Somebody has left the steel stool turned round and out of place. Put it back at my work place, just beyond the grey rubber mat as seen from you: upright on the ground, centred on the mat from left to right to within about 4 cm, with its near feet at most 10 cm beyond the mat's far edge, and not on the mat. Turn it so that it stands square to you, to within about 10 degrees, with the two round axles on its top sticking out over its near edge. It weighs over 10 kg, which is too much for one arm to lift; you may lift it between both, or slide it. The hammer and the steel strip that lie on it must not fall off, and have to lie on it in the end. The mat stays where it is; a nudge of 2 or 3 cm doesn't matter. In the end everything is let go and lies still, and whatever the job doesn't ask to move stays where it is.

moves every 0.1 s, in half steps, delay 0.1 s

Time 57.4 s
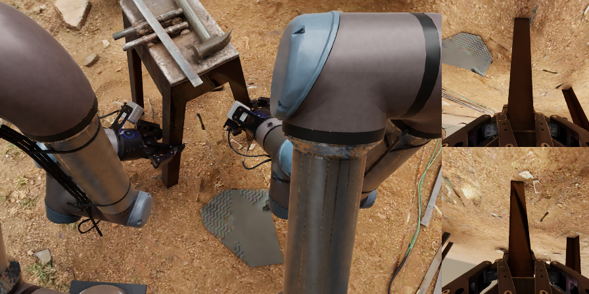C566 R508692366467557575415517450038 L467689337572560533452510587039

R519480515503488500490 L531490493503494497490
R521478516506486500490 L538488494503492497490
R524476516506488500490 L536486492504492498490
R521478513506490500490 L534488495504492498490
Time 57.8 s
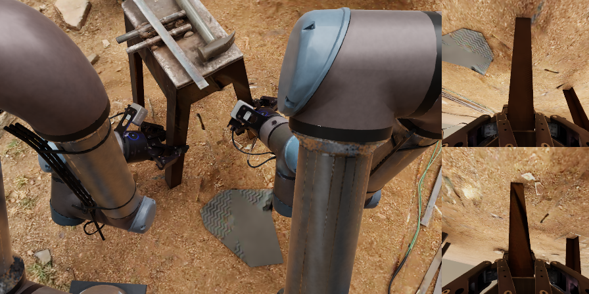C566 R509693367464557574417517447038 L469689336572560534451510586039

R519480515506492500490 L534490495503492500490
R521480516506492500490 L534488495501492499490
R518478516506490500490 L532488494503492497490
R519476517506488500490 L532488494503494497490
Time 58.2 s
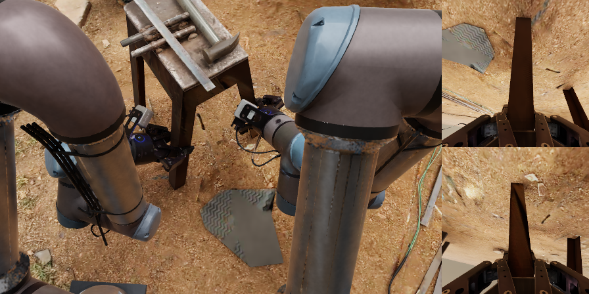C566 R511693367463558573418517446038 L472690335570561537448509585040

R522474517506486500490 L537486495503492497490
R524474519506484500490 L535486494503492497490
R522474517506486500490 L531488495503492497490
R524476519506490500490 L535488494501490499490
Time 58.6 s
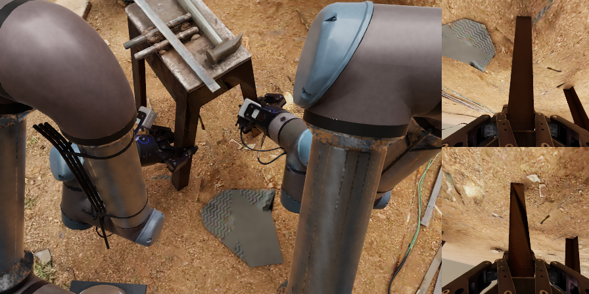C566 R512693368461558572420517443039 L475689335570560539445509583040

R526476518506488500490 L537488495501492499490
R525476517506484500490 L535488494503494497490
R528476520506488500490 L539488492503492497490
R526478518506490500490 L535488494503492497490
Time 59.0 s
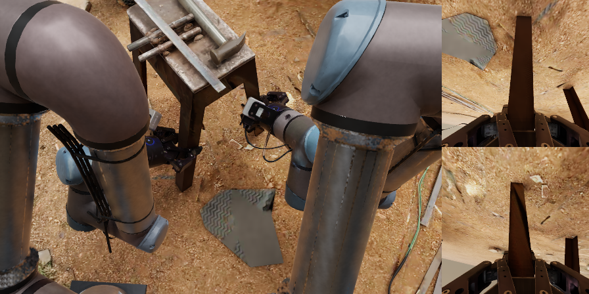C566 R514692369459558571422517440039 L478689335568560542442509581040

R525476520506488500490 L535488494501492496490
R528476520506486500490 L538488494501490496490
R526476518506488500490 L535488494503492497490
R525478517506490500490 L529490494501492499490
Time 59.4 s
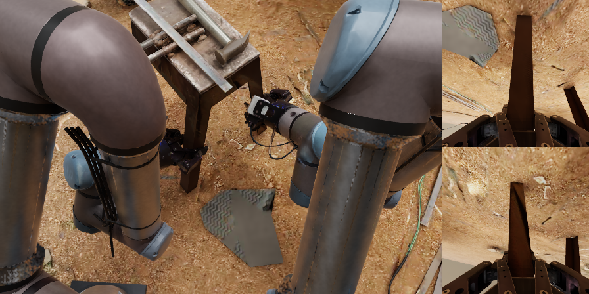C566 R516692369455558569424517437039 L481689334568560543440510580040

R526478518504492498490 L534490495501490499490
R528478517504488498490 L534490495501492499490
R526478516504490498490 L532490494503492497490
R529480518505492497490 L537488495501490499490
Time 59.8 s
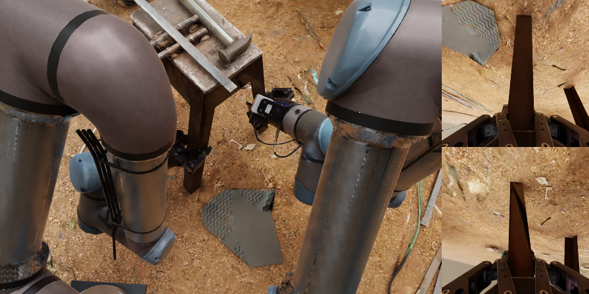C566 R517692370454558568426517435039 L483689334566560545438510578040

R529480518506488500490 L535488494501490496490
R525480517506490500490 L531488495501492496490
R525480520506492500490 L532488497500490497490
R527480524506492500490 L538488497500488497490
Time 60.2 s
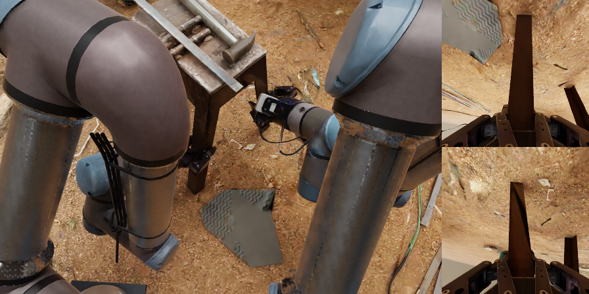C566 R519691371451558566429517432039 L487689334565560547436510576040

R525480523504492498490 L537488498501490499490
R522480523504492498490 L534488498503490497490
R524480524504490498490 L537488498503490497490
R527480524505492497490 L542488498503488497490
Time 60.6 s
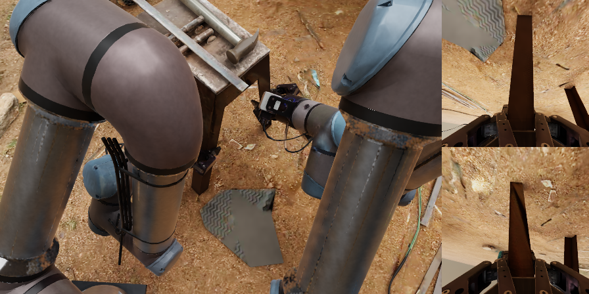C566 R520691372449558564430517430039 L489689334564560549434510574040

R525480523507492498490 L540488498503490497490
R519482517506494500490 L531488498503494497490
R518484516506494500490 L531488498501494499490
R521484516504496498490 L534488498501492499490
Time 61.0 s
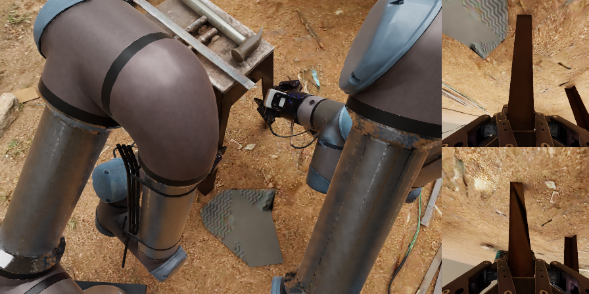C566 R522691373447558562433517428039 L492689334562559551431510572040

R518484516504496498490 L531488498500494497490
R515486513 L527488500501494496490
R513486512 L524488500
R511486512504496498490 L524488500
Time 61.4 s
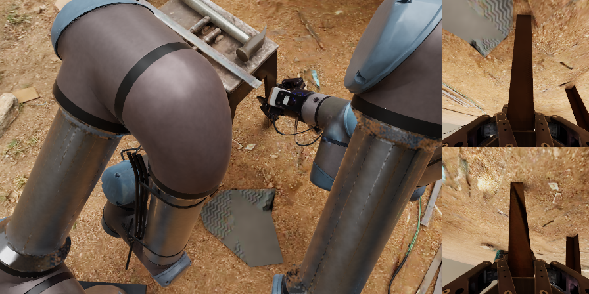C566 R524691374447558562434517427038 L495689334560560553429510570040

R512486514504496498490 L524488500503496497490
R513486512504496498490 L526488501
R512486511 L524488500
R510486509 L520488499
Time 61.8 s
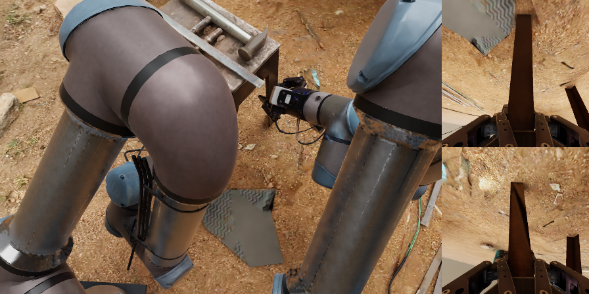C566 R525690375446558561435518426038 L497689334559560554428510569040

R510486509503496500490 L517488499501498496490
R509486511503496500490 L516488501
R508486512 L514488499
R506486514 L513488501
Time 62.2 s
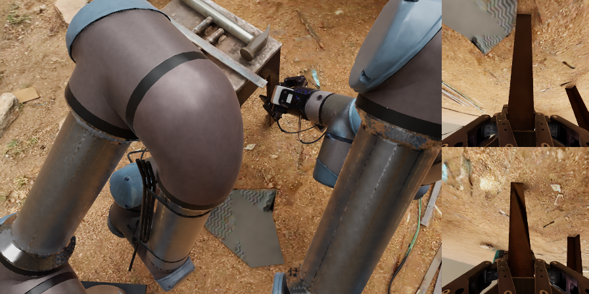C566 R525690375445558560436518425038 L499689334559560554427510568040

R506486514504496501490 L513490501503498497490
R506486511 L514490502
R508486509506496500490 L516490501
R507486507 L516490501
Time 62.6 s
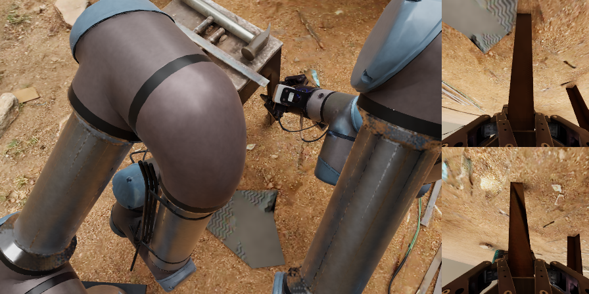C566 R526690376444558560437517424038 L500688335559559555427510567040

R507486507 L516490501501498499490
R507486507 L514490502
R507486507 L514490502
R505486507 L511490502
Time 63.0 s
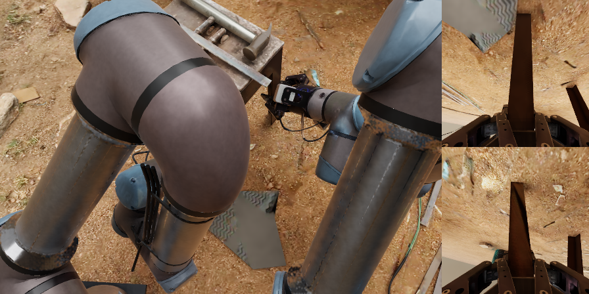C566 R526690376444558560437518424038 L500688335558560555426510567040

R503486508 L509490502
R500486508 L506490503
R500500500500500500490 L500500500500500500490
hold
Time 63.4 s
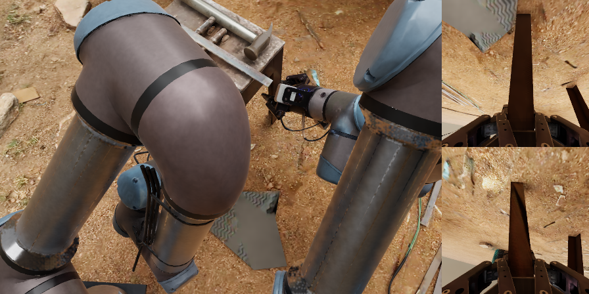C566 R527690376444557560438518424038 L501688334558560555426510567040

R501500499 L499500499
R501500496 L497500497
R503500494
R503500494
R501500496
R501498496
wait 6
R500494503 L499494501
R497490506 L499492501
R493486510501498499490 L495486506500498497490
